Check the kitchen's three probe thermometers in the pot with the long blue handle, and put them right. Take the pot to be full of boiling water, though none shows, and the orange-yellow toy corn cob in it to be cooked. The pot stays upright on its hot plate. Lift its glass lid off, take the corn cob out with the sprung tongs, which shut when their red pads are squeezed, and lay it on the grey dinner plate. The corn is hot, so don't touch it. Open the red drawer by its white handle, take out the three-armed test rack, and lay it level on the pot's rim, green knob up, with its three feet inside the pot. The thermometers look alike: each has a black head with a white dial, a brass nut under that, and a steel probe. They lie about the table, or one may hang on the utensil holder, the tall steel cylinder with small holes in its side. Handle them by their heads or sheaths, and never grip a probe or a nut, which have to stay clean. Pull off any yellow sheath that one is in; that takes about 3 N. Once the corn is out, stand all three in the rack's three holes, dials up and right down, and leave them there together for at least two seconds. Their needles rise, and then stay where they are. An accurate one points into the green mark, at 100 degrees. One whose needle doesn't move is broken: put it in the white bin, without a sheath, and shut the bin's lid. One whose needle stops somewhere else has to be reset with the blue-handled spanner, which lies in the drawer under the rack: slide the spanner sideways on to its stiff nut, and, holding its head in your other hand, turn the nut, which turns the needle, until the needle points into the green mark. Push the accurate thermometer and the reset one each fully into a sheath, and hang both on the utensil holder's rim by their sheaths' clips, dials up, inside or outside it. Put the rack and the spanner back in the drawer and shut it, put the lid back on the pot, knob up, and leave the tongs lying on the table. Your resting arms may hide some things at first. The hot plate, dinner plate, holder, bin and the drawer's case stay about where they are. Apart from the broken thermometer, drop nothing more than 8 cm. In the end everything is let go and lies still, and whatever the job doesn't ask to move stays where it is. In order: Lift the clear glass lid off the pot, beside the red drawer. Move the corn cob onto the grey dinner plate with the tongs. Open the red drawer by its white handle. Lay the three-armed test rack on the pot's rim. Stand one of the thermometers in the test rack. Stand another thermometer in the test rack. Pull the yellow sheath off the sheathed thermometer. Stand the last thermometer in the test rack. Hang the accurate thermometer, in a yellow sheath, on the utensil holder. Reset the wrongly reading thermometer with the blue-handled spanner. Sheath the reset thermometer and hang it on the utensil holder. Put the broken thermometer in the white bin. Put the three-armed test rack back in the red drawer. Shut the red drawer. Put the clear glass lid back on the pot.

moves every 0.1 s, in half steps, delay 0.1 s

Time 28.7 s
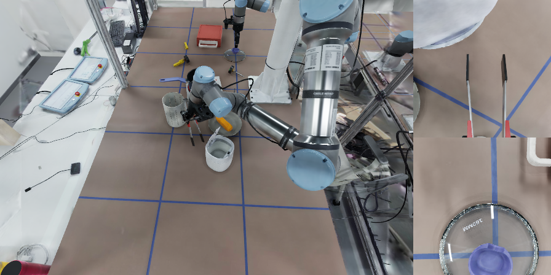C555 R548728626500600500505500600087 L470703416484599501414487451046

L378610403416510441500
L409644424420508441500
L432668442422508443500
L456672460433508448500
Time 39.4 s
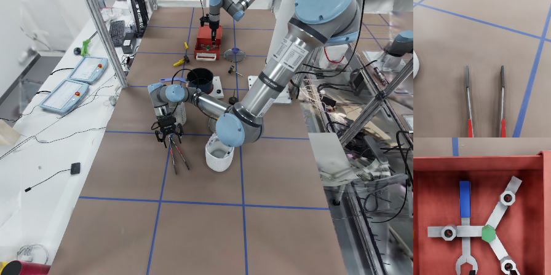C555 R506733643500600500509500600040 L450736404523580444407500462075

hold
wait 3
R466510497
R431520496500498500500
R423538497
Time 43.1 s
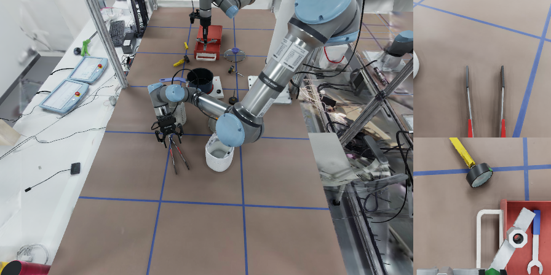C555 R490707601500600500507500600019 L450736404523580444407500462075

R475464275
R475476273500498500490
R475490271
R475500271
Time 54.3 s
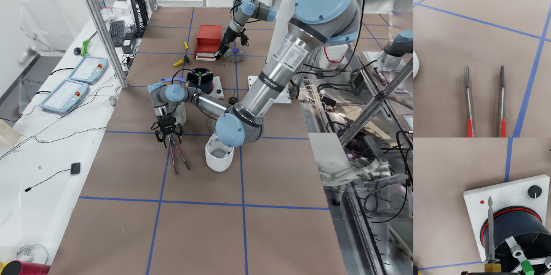C555 R506693547442581488503488401057 L450736404523580444407500462075

R388442400517466601490
R421474429513478575490
R450492456511486549490
R474498478505494528490
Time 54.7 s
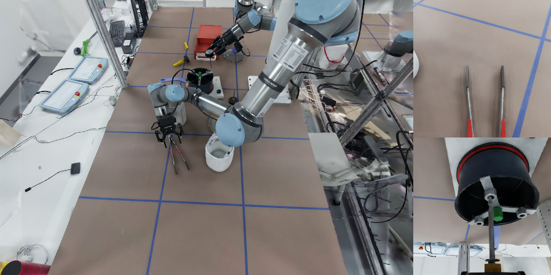C555 R494686536418555483520498402057 L450736404523580444407500462075

R487498491503498514490
R496498496501498506490
hold
hold
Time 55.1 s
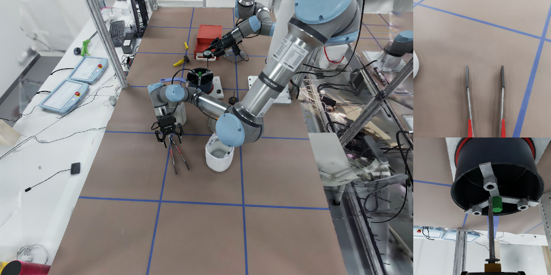C555 R492686534415550482521501402057 L450736404523580444407500462075

hold
hold
hold
hold
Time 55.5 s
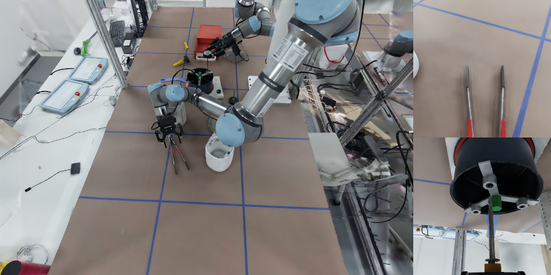C555 R493686534415550482521501402057 L450736404523580444407500462075

hold
hold
hold
hold
hold
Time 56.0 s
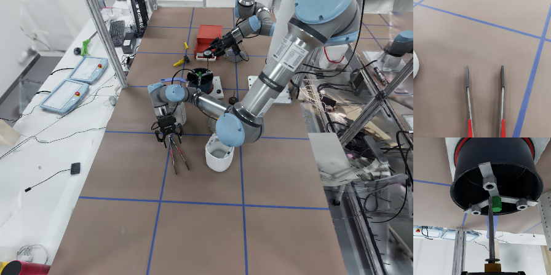C555 R493686534416550482521500402057 L450736404523580444407500462075

hold
R500512500500502502490
R502524502498502504490
R502532502
R504536500
R504538500
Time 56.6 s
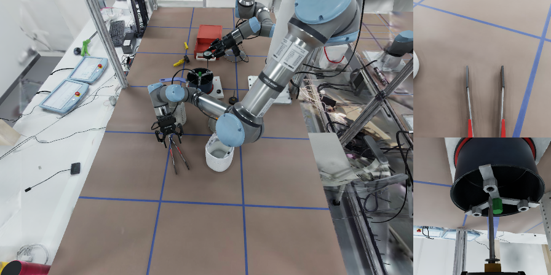C555 R493688535415549482521500402057 L450736404523580444407500462075

R502538500
R502548500
R502558500
R502572500
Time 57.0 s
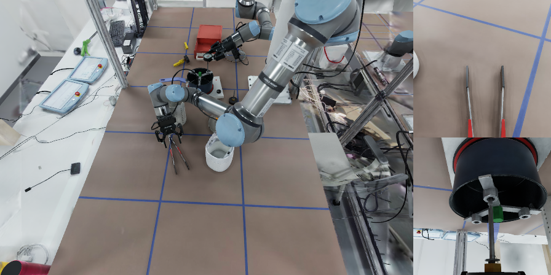C555 R493693535414549482520500402057 L450736404523580444407500462075

R502584500
R502590500
R500592500
R500580500
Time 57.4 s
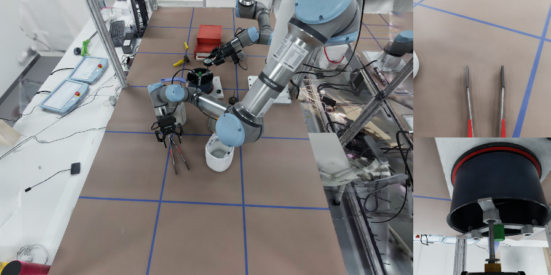C555 R493703535414549482520500402057 L450736404523580444407500462075

R500570500
R502548500
R502532500
R502518500500500500519
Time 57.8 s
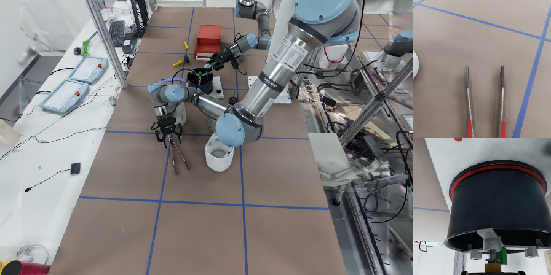C555 R493710535414549482520500402057 L450736404523580444407500462075

R502508500500500500519
R502504500500500500519
R502502500500498500519
R502502500500498500518
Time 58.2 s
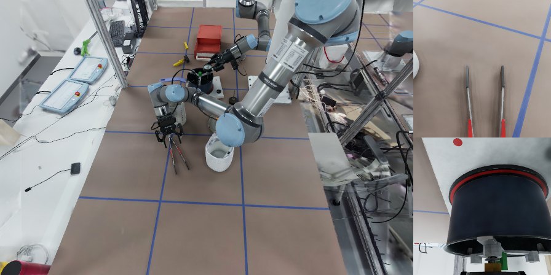C555 R493711535414549482520500402072 L450736404523580444407500462075

hold
hold
hold
hold
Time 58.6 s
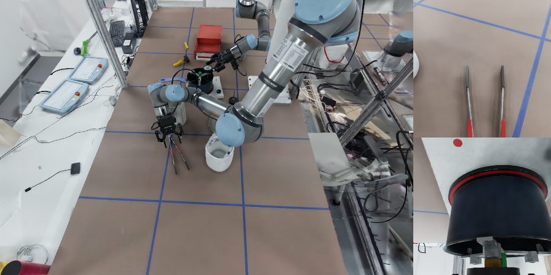C555 R493711535415549481521500402075 L450736404523580444407500462075

hold
hold
R510480501 L518470516514520497505
R522460504 L537438533525542492505
R533442507 L568412558537570489505
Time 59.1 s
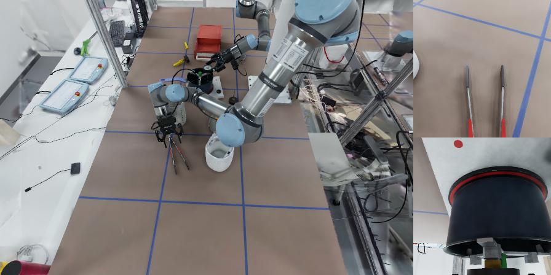C555 R494711535415549481521500402075 L451735405521581445406502466075

R539428508 L591396576545592488505
R531442507 L616402598543610492500
R523458506 L633414614542620496500
R512474503 L648436627533628505500
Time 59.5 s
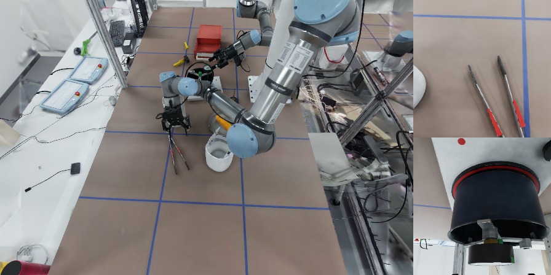C555 R498704536415549481521500402075 L461724414506589456401509505080

R506486501 L657456636527630512500
R502492502 L666472641524632518500
R500494500 L668482647520632522500
L670486649520632524500
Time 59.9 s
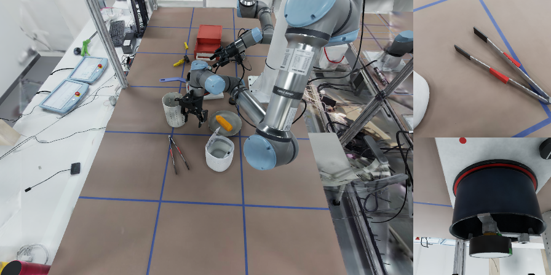C555 R499702536415549481521500402075 L480719430480593470418501557080

L673488651521630526500
L675490652521630526500
L675490652521630526500
L677490652521630528500
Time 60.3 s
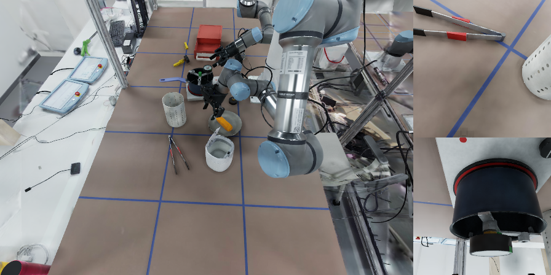C555 R499702536415549482521500402075 L500719448460592494460488591080

L677492650519630528500
L676500646517630531500
L674508643515628535500
L663534634512624543500
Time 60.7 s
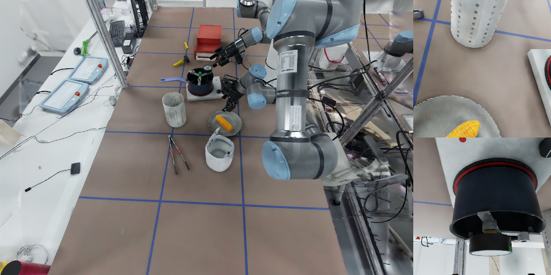C555 R499701536415549481521500402075 L521719467455586525516479597080

L654558624509622551500
L633594608506610564500
L614624598505600572500
L572632586504576562500
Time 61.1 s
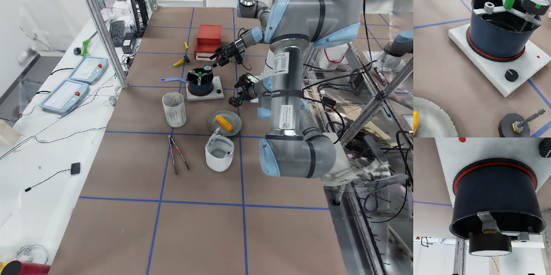C555 R499702536415549481521500402075 L538727482457574551564485576080

L537632575502552548500
L517598553501532530500
L505566536502518518500
L502536520501508510500
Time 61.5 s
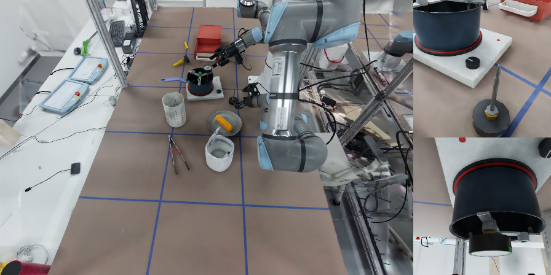C555 R499702536415549481521500402075 L543741490456565561580498560080

L499518510500504504500
L498508504
L498504502
hold
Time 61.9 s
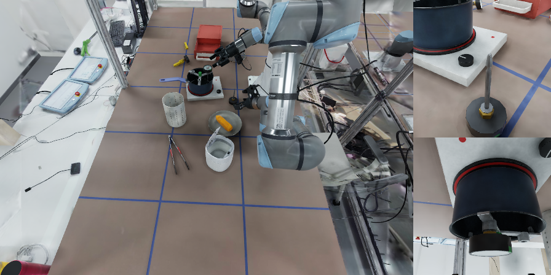C555 R499702536415549481521500402075 L543743492455565562581500559080

hold
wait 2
L482496522
L464496546500496500500
L453506559
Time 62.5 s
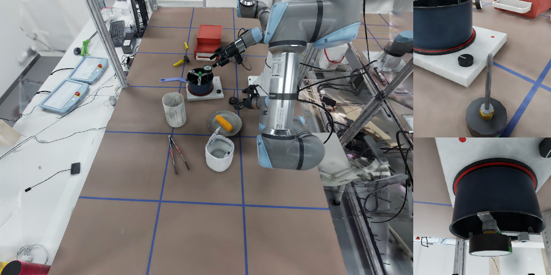C555 R499702536415549481521500402075 L542743493455565562581500559080

L452520563
L461524552
L469524539
L479520528
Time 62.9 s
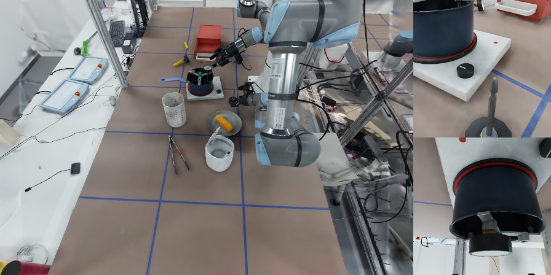C555 R499702536415549481521500402075 L537745500454564561580500560080

L484518520
L489514513
L495510507
L496506504
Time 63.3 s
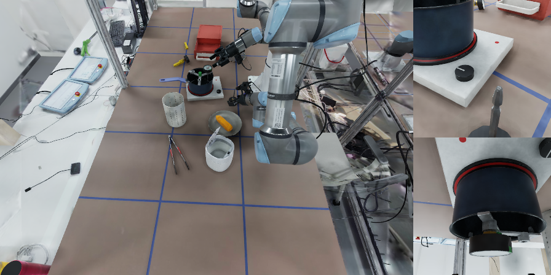C555 R499702536415549481521500402075 L535747502454565561580500560080

hold
L500500500500500500460
L500500500500500500460
L500500500500500500460
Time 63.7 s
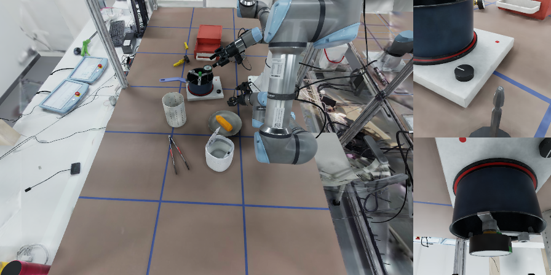C555 R499702536415549481521500402075 L535748502454565561580500560079

hold
L500500500500500500466
L500500500500500500481
L500500500500500500481
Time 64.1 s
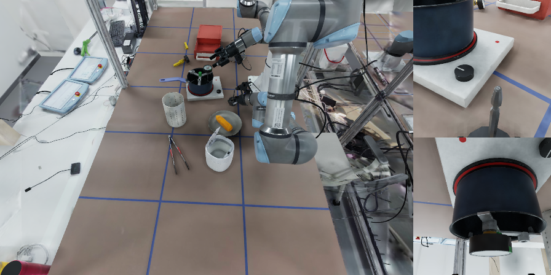C555 R499702536415549481521500402075 L535748503454565561580500560056

R486468501489478509500 L500480500500500500481
R472434503477456516500 L500462500
R456392506462428526500 L498420500
R445360509453408533500 L496384500502498498490
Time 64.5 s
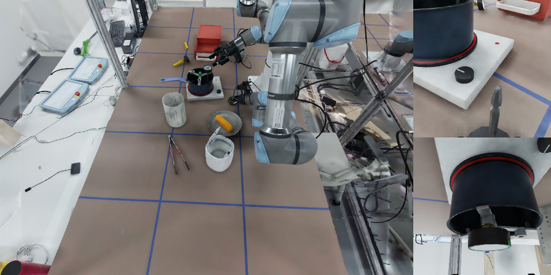C555 R497698536416545470531495405075 L535745503454565561580500560056

R439336512445392537500 L469358515518492482490
R435316514440382544500 L440342528535484467490
R439314516440382544500 L409338541554476451490
R448318521442386546500 L386338551567470438490
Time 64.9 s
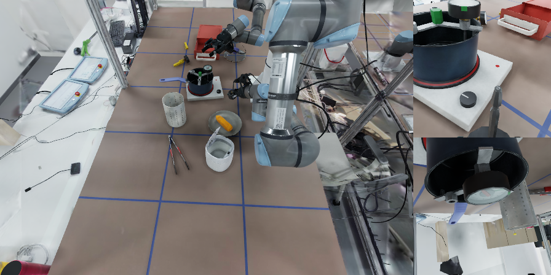C555 R488680535433524430568482429075 L530728505457563565577488563056

R466364521457416536500 L373340558576466431490
R482408520474444524500 L365340563582464426490
R491450515487468515500 L361340565583464424490
R497476508495484507500 L357344563583464422490
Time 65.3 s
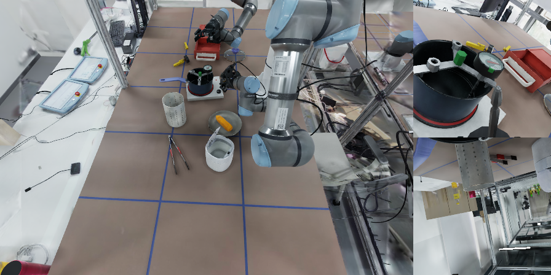C555 R484664537458502409589483458075 L515709512463551578558447562056

R498490504496492504500 L357344563583464422490
R500496502 L355344564583464422490
L355344562583464422490
L355344562583464422490
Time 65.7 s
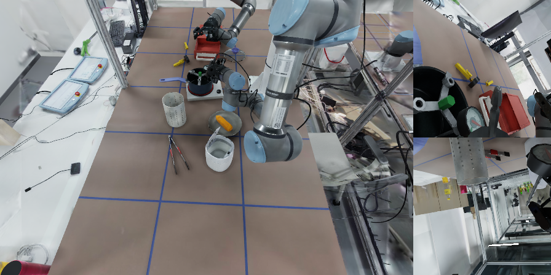C555 R484663538461500408591484462075 L498691520464534587526414544056

L363354559580466426490
L370362554574468431490
L405400541555476449490
L436432526537484466490
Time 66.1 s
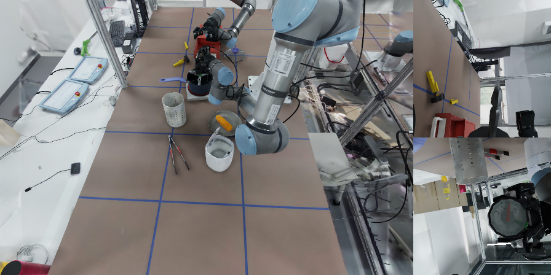C555 R484663538461499408591484462075 L482674527459517590493401516056

L465462513520492480490
L482480506509496491490
L492490503504498496490
L496494500
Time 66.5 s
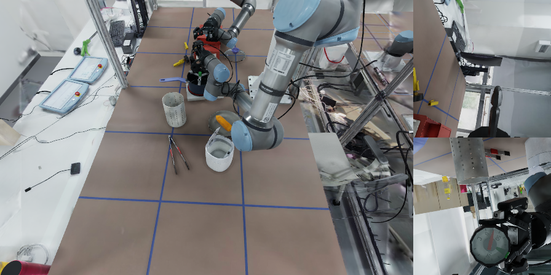C555 R484663538461500408591484462075 L477670528457513589485401507056

hold
hold
hold
hold
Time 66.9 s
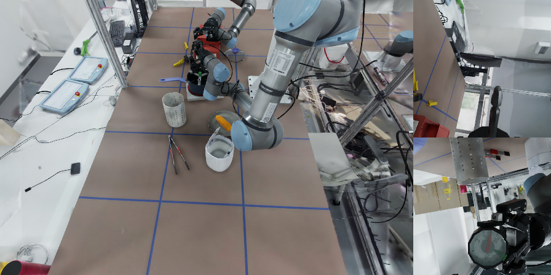C555 R484663538461500408591484462075 L477669528457513589485401507056

hold
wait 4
R490520479
R482540459500502502500
R477540444
